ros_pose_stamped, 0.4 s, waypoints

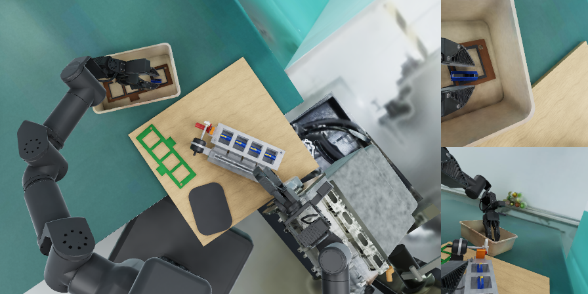R 413 -60 264, 33 92 -23, 17 -30 -94, 100. L 503 390 45, 26 -47 -84, -87 -49 0, 31. Camera 356 33 1532, 4 3 -100, 50 -87 0
right_pose: {position: {x: 0.4127, y: -0.0599, z: 0.2637}, orientation: {x: -0.784, y: 0.032, z: -0.185, w: 0.592}}
right_gripper: {position: 0.0996}
left_pose: {position: {x: 0.5028, y: 0.3897, z: 0.0446}, orientation: {x: 0.829, y: -0.484, z: 0.242, w: 0.141}}
left_gripper: {position: 0.0308}

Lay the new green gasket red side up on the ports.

right_gripper: {position: 0.1000}
left_pose: {position: {x: 0.5008, y: 0.3913, z: 0.1031}, orientation: {x: 0.831, y: -0.482, z: 0.240, w: 0.141}}
left_gripper: {position: 0.0312}
